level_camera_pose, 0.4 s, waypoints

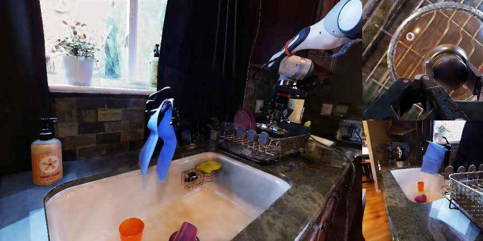R 494 135 899, -23 96 -16, -91 -16 37, 43. Camera 516, 1 18 98, 100 -8 0
R624534475477596484409484537043

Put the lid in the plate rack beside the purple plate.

R623537479475595483410484541002
